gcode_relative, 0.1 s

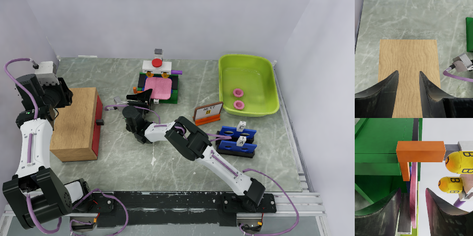R 470 92 68, 99 -12 -2, 2 0 100, 36. L 353 384 218, 89 -1 -46, 4 -99 9, 31. Camera -178 0 946, 51 -3 -86, -1 -100 4

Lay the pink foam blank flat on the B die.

T1 G91 G1 X0.0 Y0.0 Z0.0 A0.0 B0.0 C0.0 S36.0
T2 G91 G1 X0.0 Y0.0 Z0.0 A0.0 B0.0 C0.0 S30.0
